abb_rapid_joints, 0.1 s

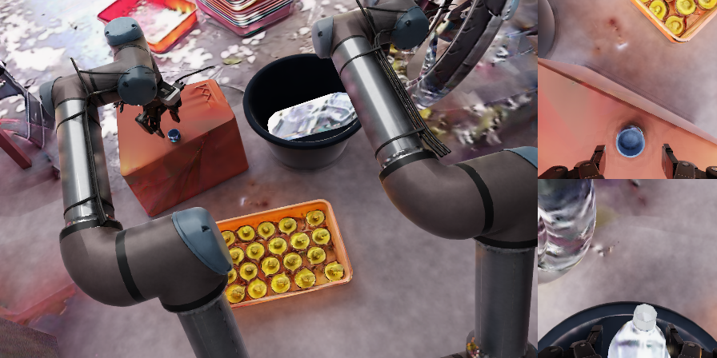R joints -87 -123 -50 -98 89 -55, 724 -354 297, -1 -1 -100, -85 52 0, 66. L joints -83 -126 -49 -96 90 -37, 751 208 277, 0 0 -100, -70 71 0, 59. Camera -6 0 1062, 55 -3 -84, -20 -98 -9
T_ROB_R: MoveAbsJ [-86.9,-123.3,-50.1,-97.7,89.0,-55.1], vmax, fine, tool0;
T_ROB_R: g_MoveTo 66.4;
T_ROB_L: MoveAbsJ [-82.9,-126.2,-48.6,-95.7,89.9,-37.0], vmax, fine, tool0;
T_ROB_L: g_MoveTo 58.9;

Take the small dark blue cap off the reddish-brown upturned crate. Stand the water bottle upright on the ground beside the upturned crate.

T_ROB_R: MoveAbsJ [-85.9,-121.2,-54.3,-96.6,87.7,-52.1], vmax, fine, tool0;
T_ROB_R: g_MoveTo 66.2;
T_ROB_L: MoveAbsJ [-83.3,-125.6,-50.7,-94.1,89.9,-37.4], vmax, fine, tool0;
T_ROB_L: g_MoveTo 55.6;
